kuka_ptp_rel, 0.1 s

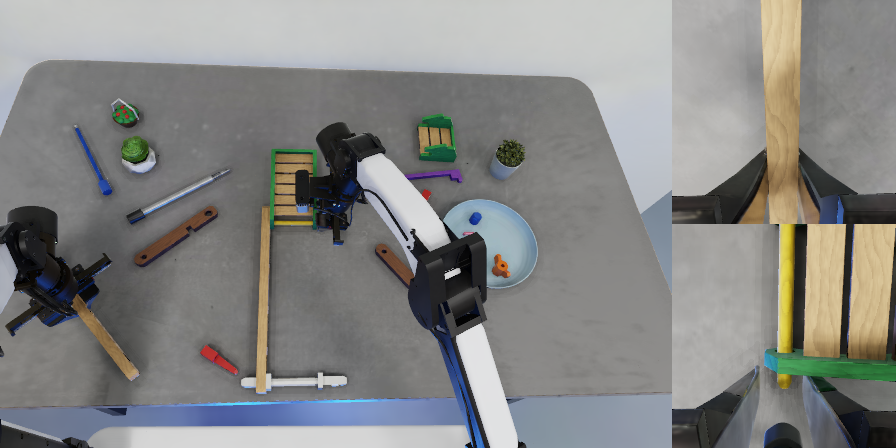R joints 27 145 133 -70 -13 -65, 456 -40 22, -1 26 -97, 100 4 0, 25. L joints 14 91 57 -54 1 -30, 263 366 44, 1 0 -100, 70 -71 0, 16. Camera 3 -1 842, 48 -7 -88, -1 -100 8

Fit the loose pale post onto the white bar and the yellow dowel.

R: GRIP(25.4)
L: PTP_REL {A1 0.05, A2 0.11, A3 -0.15, A4 0.20, A5 0.00, A6 0.05}
L: GRIP(0.0)
